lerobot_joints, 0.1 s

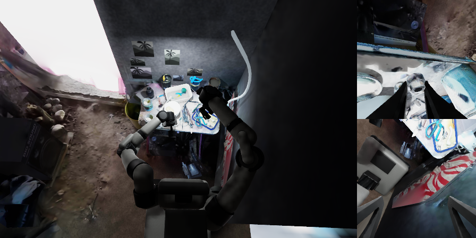R joints -123 33 -89 -79 53 82 -71, 401 -142 398, 1 1 -100, 67 -74 0, 89. L joints -40 26 -46 -90 -63 -35 -94, 501 111 37, 18 33 -93, -27 92 27, 22. Camera -102 31 1292, 46 -1 -89, 3 -100 2
{"right_j1.pos": -123.2, "right_j2.pos": 32.5, "right_j3.pos": -89.3, "right_j4.pos": -79.3, "right_j5.pos": 53.4, "right_j6.pos": 82.3, "right_j7.pos": -71.3, "right_grip.pos": 99, "left_j1.pos": -39.7, "left_j2.pos": 25.7, "left_j3.pos": -45.6, "left_j4.pos": -90.2, "left_j5.pos": -62.5, "left_j6.pos": -35.0, "left_j7.pos": -93.6, "left_grip.pos": 25}

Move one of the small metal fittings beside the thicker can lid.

{"right_j1.pos": -123.2, "right_j2.pos": 32.5, "right_j3.pos": -89.3, "right_j4.pos": -79.3, "right_j5.pos": 53.4, "right_j6.pos": 82.3, "right_j7.pos": -71.3, "right_grip.pos": 99, "left_j1.pos": -39.0, "left_j2.pos": 25.2, "left_j3.pos": -45.8, "left_j4.pos": -89.5, "left_j5.pos": -64.9, "left_j6.pos": -34.3, "left_j7.pos": -91.8, "left_grip.pos": 8}
